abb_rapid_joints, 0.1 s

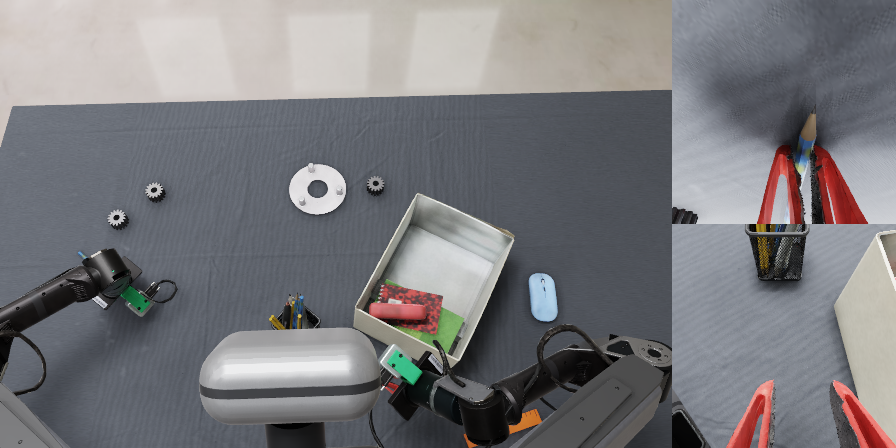R joints 8 121 -5 -68 -86 61, 207 -151 178, 43 48 -76, 75 -66 1, 30. L joints -17 127 -80 39 78 74, 463 423 15, 20 27 -94, -77 63 2, 6. Camera 27 -46 1208, 43 -2 -90, -5 -100 0
T_ROB_R: MoveAbsJ [8.2,121.4,-4.7,-67.8,-86.4,60.9], vmax, fine, tool0;
T_ROB_R: g_MoveTo 30.3;
T_ROB_L: MoveAbsJ [-16.9,127.4,-80.5,39.1,77.9,73.7], vmax, fine, tool0;
T_ROB_L: g_MoveTo 6.3;

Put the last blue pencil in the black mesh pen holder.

T_ROB_L: MoveAbsJ [-24.0,125.1,-74.8,31.4,81.7,72.3], vmax, fine, tool0;
T_ROB_L: g_MoveTo 0.0;
